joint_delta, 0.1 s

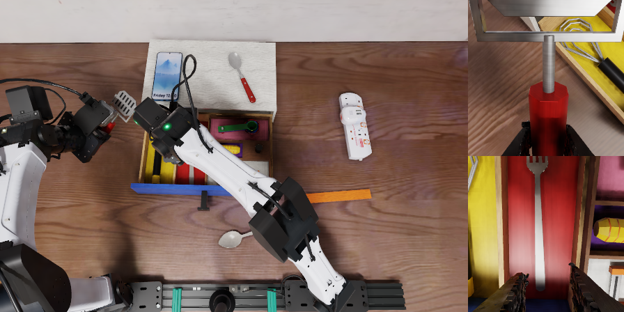R joints 48 130 118 -69 10 44, 349 81 109, 24 -1 -97, 4 -100 2, 30. L joints 14 93 73 -49 24 56, 376 288 160, 44 -27 -86, -68 -72 -12, 20. Camera 75 -21 866, 32 -1 -95, -1 -100 1

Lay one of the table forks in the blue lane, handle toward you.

R495551598435463516500 L522550564414477450480
